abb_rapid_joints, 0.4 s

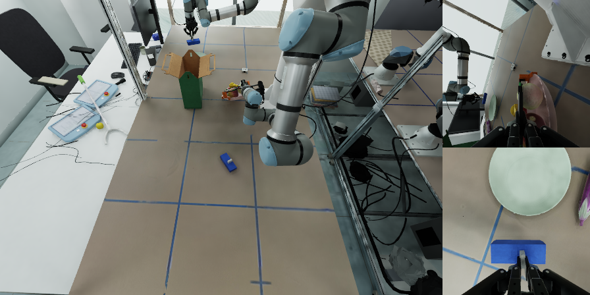R joints 77 -63 63 -77 130 -92, 696 -679 120, 1 -5 -100, 94 34 0, 10. L joints -14 -107 -96 -176 -93 67, 265 38 151, 13 -88 -45, -31 39 -86, 8. Camera 388 1115 996, 1 -56 -83, -100 -3 1
T_ROB_R: MoveAbsJ [76.6,-63.4,63.5,-77.2,129.5,-91.5], vmax, fine, tool0;
T_ROB_R: g_MoveTo 10.2;
T_ROB_L: MoveAbsJ [-13.9,-106.7,-95.9,-175.9,-93.3,67.4], vmax, fine, tool0;
T_ROB_L: g_MoveTo 7.9;

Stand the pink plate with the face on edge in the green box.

T_ROB_R: g_MoveTo 0.0;
T_ROB_L: MoveAbsJ [-14.3,-106.7,-96.6,-175.2,-93.6,66.5], vmax, fine, tool0;
T_ROB_L: g_MoveTo 0.0;
